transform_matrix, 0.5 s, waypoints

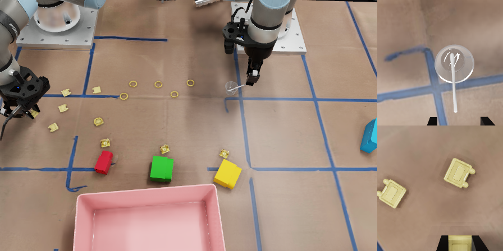R 394 -372 37, -1 0 -100, 87 -49 -1, 21. L 294 255 84, 2 5 -100, -98 18 -1, 36. Camera 866 16 804, -49 6 -87, 2 100 6
right matrix: 0.486 0.874 -0.005 0.394 0.874 -0.486 0.001 -0.372 -0.002 -0.005 -1.000 0.037; gripper: 0.021
left matrix: -0.175 -0.984 0.016 0.294 -0.983 0.176 0.052 0.255 -0.055 -0.007 -0.998 0.084; gripper: 0.036

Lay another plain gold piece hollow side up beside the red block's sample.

right matrix: 0.485 0.874 -0.006 0.394 0.874 -0.485 0.001 -0.372 -0.002 -0.006 -1.000 0.059; gripper: 0.012
left matrix: -0.175 -0.984 0.016 0.294 -0.983 0.176 0.052 0.255 -0.054 -0.007 -0.998 0.084
